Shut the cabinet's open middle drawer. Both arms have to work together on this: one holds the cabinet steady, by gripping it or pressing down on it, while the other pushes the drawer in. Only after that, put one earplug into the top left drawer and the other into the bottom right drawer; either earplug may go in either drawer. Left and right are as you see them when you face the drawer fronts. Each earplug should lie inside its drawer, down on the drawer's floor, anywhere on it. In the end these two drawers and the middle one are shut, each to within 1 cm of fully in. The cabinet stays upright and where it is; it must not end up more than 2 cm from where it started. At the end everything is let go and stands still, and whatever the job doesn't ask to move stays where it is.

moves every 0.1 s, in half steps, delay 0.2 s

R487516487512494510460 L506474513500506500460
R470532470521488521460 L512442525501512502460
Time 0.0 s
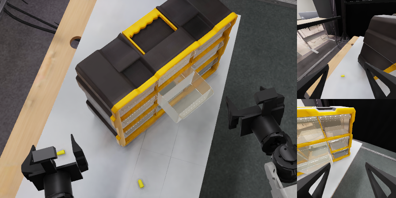C568 R556720342476536590597498526089e594709186 L441716311477533592597501524089e485710159

R482540469511492513460 L507446523504508503460
R491544473501494511460 L510436524506508504460
R483524479507492519462 L519436524503510501462
R480518483511492522479 L522432527501512502478
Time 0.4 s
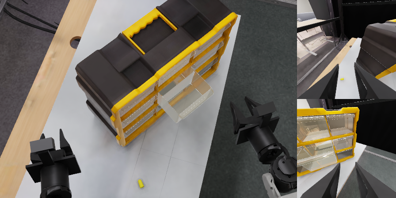C568 R553726337467524592594505532021e594707182 L442708315481532593598501519022e482711163

R484528481504496522500 L520420532504514503500
R485528483501498524500 L524420535504514503500
R484522486502498526500e502498495 L526428534502514504500
R474520488499500530500e497500499 L535438539501514502500
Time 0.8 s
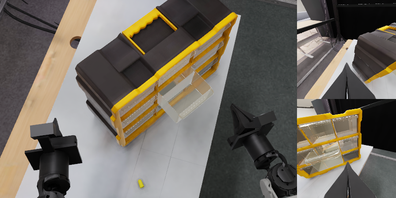C568 R549728336460511591591519537000e593707181 L447697320490534593599501510000e477714170

R465524488495500531500 L541444542501514502500
R471516490497500521500 L530460530501510502500e466508544
R461514493496504524500 L530472530499508503500e469506540
R449516492494506532500e475504503 L538484532495510503500
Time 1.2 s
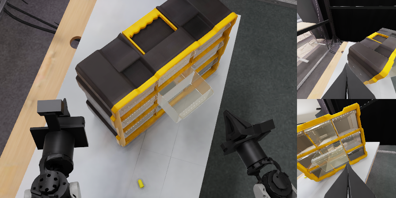C568 R545733334459505591585537536000e591707180 L455687328500534594600500500000e471717180

R432516489490508538500e470504502 L552488541496512502500
R428520484488508535500 L550490547496510502500
R465512493494508519500 L548504543494510501500
R487504495498504505500e521502507 L547508541495508503500
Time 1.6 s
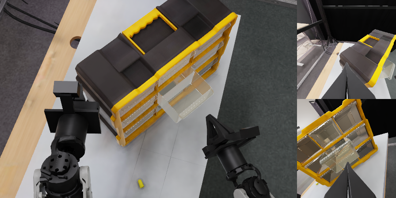C568 R533735332462501593575558530000e586707180 L464685334506538592600500493000e468718189

Re549504514 L529504526
R507500501 L520510519494504501500e427492520
R507500501 L518520518492506502500e371482524
R496498497 L519524515489510505500e359478527
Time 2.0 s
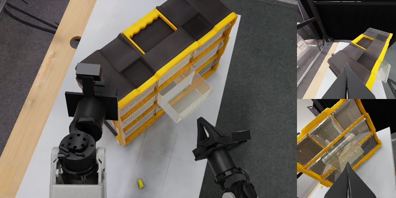C568 R532736332464501593575560528000e586708181 L471687340509541591600499491000e463718197

R493500495e528500506 L503526514492506506500e393480519
Re534502510 L493522508498502505500e433484504
R504500500 L490518503
R509500505 L501514497
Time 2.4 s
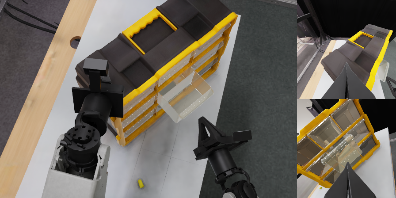C568 R530736331463501593574561528000e588708182 L473692343512545588599500486000e449716199

L503514496
R495498498 L500512500e465490497
L502516499e458486496
Re519502506 L496518497
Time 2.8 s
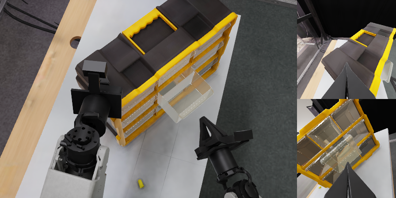C568 R531736331464501593574561528000e590708182 L474694343513545588599499486000e445715198

Re519502506 L495518498
L497516499
L497514499e482494500
L499514498e482494500
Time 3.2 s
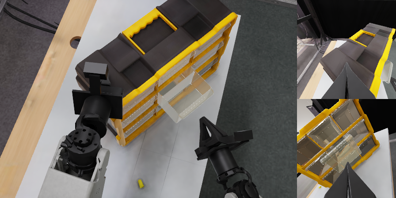C568 R532736331464501593575560528000e592708183 L474694343513543589599500486000e441713198

L498514496
L496514497
L498514496
L499512498
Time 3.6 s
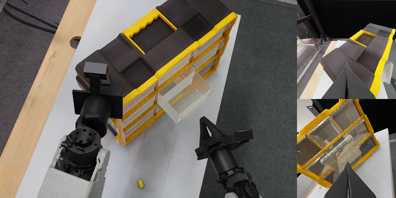C568 R531736331464501593575560528000e592708183 L474694343513543589599500486000e440713198

L499512498
L499512498
L499510498
L499510498
L499510498
L499510498
L499510498
L499510498
L499510498
R483500520 L499510498
R467500541 L499510498
R455498553 L499510498
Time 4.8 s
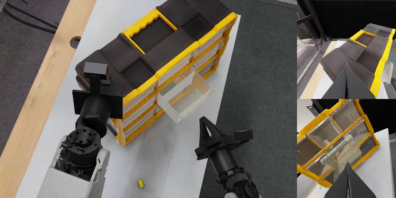C568 R531736332465501593575561528000e591709185 L474694343513543589599500486000e439713198

R454496556 L499510498
R452498553 L499510498
R457500548 L499510498
R471500532e495512540 L499510498
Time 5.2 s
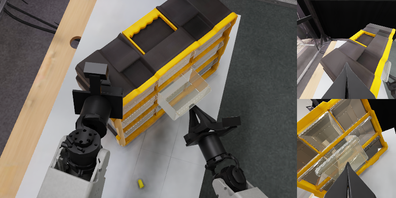C568 R523735343465500594574561528000e587713194 L474694343513543589599500486000e439713198

R477502525e503510537 L499510498
R477500525 L499510498
R481504525 L499510498
R484502521 L499510498
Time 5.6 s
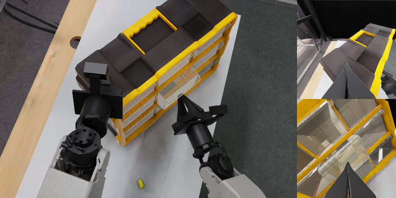C568 R517735349464500593574561528000e584715201 L474694343513543589599500486000e439713198

R486500516 L499510498
R487502511e505504520 L499510498
R487502511e508504521 L499510498
R487500511 L499510498
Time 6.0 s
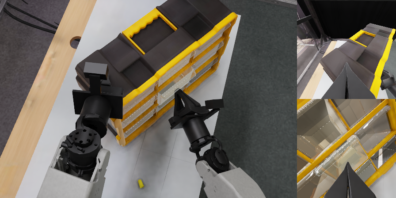C568 R515735352465501594575561527000e583716205 L474694343513543589599500486000e439713198

R491502513 L499510498
R492502511 L499510498
R495502507 L499510498
R499502503 L499510498
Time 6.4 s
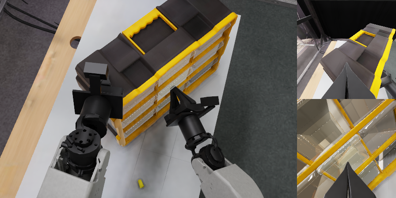C568 R513735354464500593574560529000e583717208 L474694343513543589599500486000e439713198

L499510498
L499510498
L499510498
L499510498
L498510496
L499510498
L499510498
L499510498
L499510498
L499510498
L499510498
R515502477 L499486498
R535502454 L498464496
R536502455 L499462498
R546518475496494515540 L480452487504510503537e421468508
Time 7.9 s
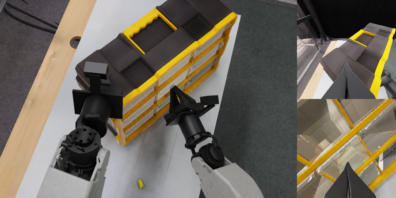C568 R514733352464499593574561529000e584717207 L474694342512546588599501486000e438712199

R551520499497488530540 L462438477506522504537e364438496
R542510508500494518540 L456444479506518508528e364436496
R538512510499494516540 L434450475505520511508e343412484
R533510508499488530531 L433456468504528509500e336390474
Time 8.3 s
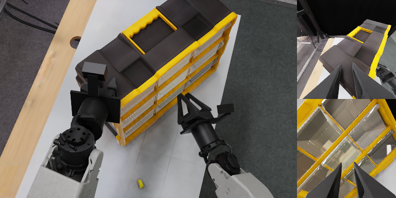C568 R524737350461496592564571530043e589716203 L471693339518549585598501479035e429708198

R541516515498490537516 L424476464501532511500e329368462
R550520520497492535500 L412490461498536514500e326348455
R541518520497492535500 L409510460496538515500e333336455
R534516519498494537500 L405526458493542517500e343330457
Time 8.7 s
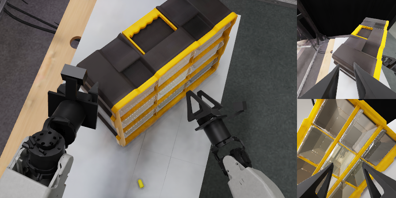C568 R531738352455486588541584535074e591716206 L463691336526550583595505468036e409696195

R529516519498494537500 L404546458491542518500e361334462
R527518518498496537500 L406560459489542519500e379344468
R526514521499498538500 L412572463487542520500e402366477
R522514522499498538500 L422584465487542520500e425390488
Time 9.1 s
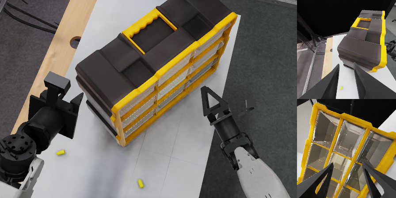C568 R538741357457473586512593535074e589717213 L453698331536556575587507452036e393679190

R520512522499498538500 L430584472487536520500e448420499
R520512523499498538500 L443570484490528516500e470454508
R521512521499500538500 L468548498496520511500
R519514520499500538500 L493538504499520507500
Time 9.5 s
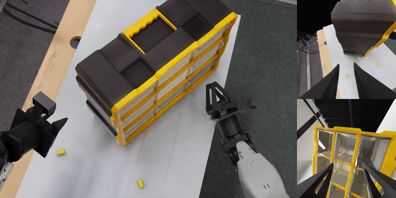C568 R542743361463463585487593535074e585718218 L440717324543568559575509435036e385668189

R509508509500500522500 L502544499497522504500
R499504503 L495544503498520505500
L491544504496518506500
R502500495 L497544504496518506500
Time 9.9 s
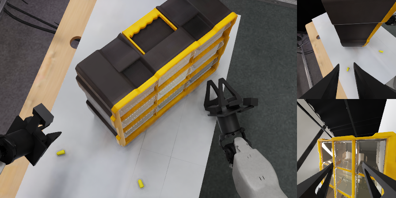C568 R545745364470458586471589534074e581719223 L437730321546574549565509425036e384667192

R502500495 L499544507498518505500
R502500495 L500546504496520504500
R501502497e516500501 L498546505494520505500
Re517500503 L498544510496520506500
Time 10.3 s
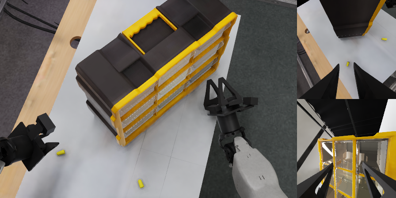C568 R545745364470457585471589534074e581719223 L434745318547580537555506417036e385670196

L500536513498518505500
R506500504 L502530513497514504500
L506520513498512501500e516524523
L510502515502510499500e512516514
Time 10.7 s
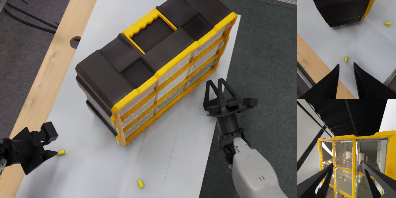C568 R545745364471457586471589535074e582719223 L431757316546585526546502411036e388674201

L514500515502508499500
L512504512503510501500
L510504515503508501500
L514500515502508499500
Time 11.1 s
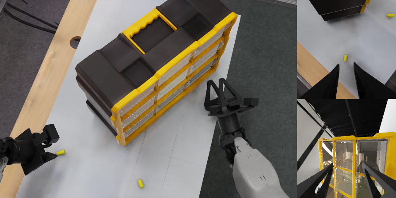C568 R545745364470457585472589535074e582719223 L429762316545587521543500410036e389676203

L514496515502508499500
L514494515504508498500
L513496513504508498500
L512498514502508499500
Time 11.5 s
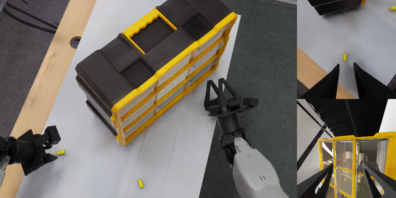C568 R545745364470457585472589535074e582719223 L429765316544588518540499408036e390677205

Re512500501 L514492515504506498500
Re512500501 L516484519505504497500
L516482514505504497500
L516482514505504497500
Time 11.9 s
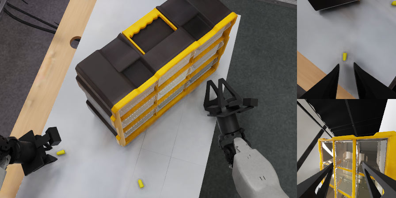C568 R544745363470457585471589534074e583719223 L429767315544589516539497408036e391678207

L515480517505504497500
L514482515505504497500
L512486512505504497500
L510492506
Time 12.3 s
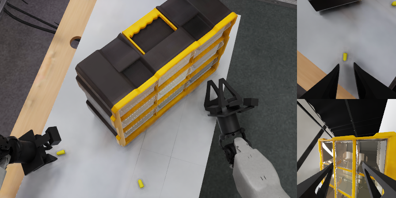C568 R545745363471457586471589535074e584719223 L429766316544588516538498408036e391678207

L505496502
hold
hold
hold
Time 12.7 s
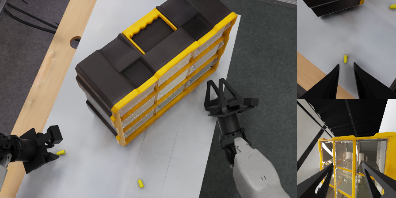C568 R545745363470457586472589535074e583719224 L430765316545588517537499407036e392679207

hold
R488496512 L507518505
R480494523 L514532511
R482494522 L515526513
R483490524 L515524504
R481496520 L508520503
R478500520 L502520504
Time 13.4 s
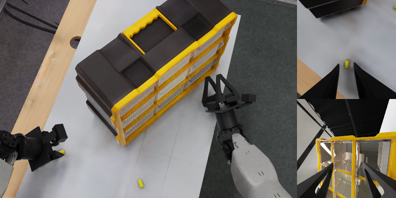C568 R543744367471457585472589535074e582719226 L434769319546587517536499407036e394681209

R484498512 L502514504
R490490507 L504510503
R496488502 L501510502
R497486499 L497512499
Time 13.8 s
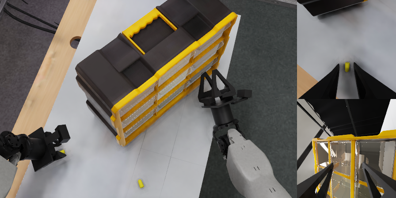C568 R541744370471457586472589535074e581719229 L434772319546587517537499407036e395682210

R497488499 L499510498
R499492498 L499510498
R499488498 L499514498
R497488499 L499514498
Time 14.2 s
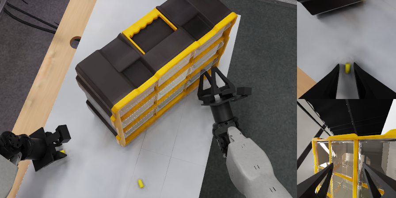C568 R540741371470458586472590534074e581719228 L434773319546587517537499407036e395683210

R499490498e509500500 L499508498
R499492498e508500503 L501504497
R496492497 L501504497
R500492500 L501506497
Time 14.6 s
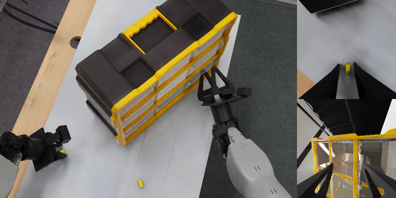C568 R540741370471459586472590534075e581719228 L434774319546587517537499407036e396683211

R500492500 L500504500
R497494499
R497496499
hold
hold
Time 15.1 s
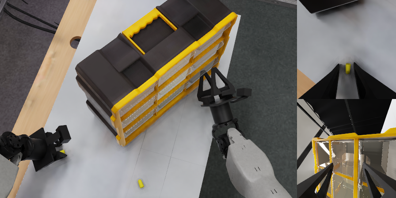C568 R540741370471458586472590534075e582719227 L434774319546587517537499407036e396683211

R510496488 L500502496
R520498477 L499502494
R531494463 L499500494501498502472
R540494451 L499500494498500501472
R543494447 L502502486495502498485
R542496446 L501502488
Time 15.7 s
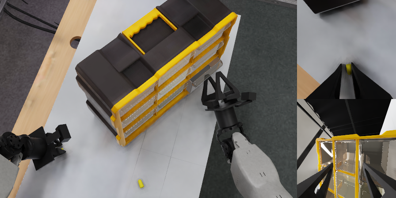C568 R545741364470459586472590533075e586719221 L433774321544587520538502407005e396683211

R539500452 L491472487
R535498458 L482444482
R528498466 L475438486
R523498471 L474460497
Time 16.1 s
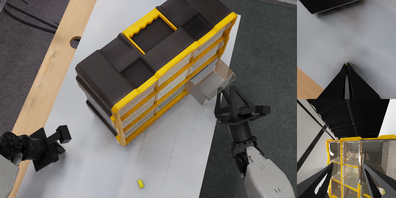C568 R553741354470458586472590534075e591717212 L434771317546587516536499407005e395682210

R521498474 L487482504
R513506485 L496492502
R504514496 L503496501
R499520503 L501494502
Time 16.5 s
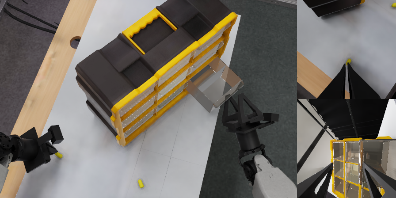C568 R557741349471458586472590535075e594716208 L430766317544588518537500407005e391679207

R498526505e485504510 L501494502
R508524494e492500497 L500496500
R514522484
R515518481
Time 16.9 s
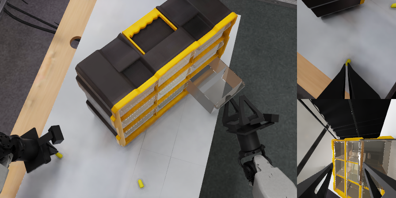C568 R557742349470456585471589536075e594716209 L430766317545588517537500407005e391679207

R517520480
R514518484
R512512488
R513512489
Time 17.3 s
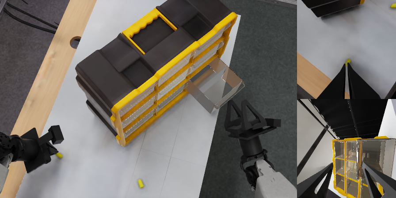C568 R559744346470456585471589536075e594716206 L431766317545588517537499407005e391679207

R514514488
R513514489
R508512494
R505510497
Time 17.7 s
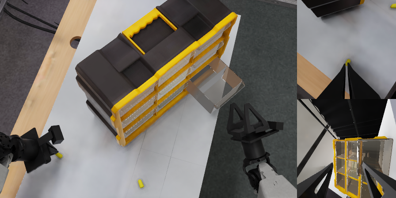C568 R561744344470456585471589536075e595715205 L431766317545588517537499407005e391679207

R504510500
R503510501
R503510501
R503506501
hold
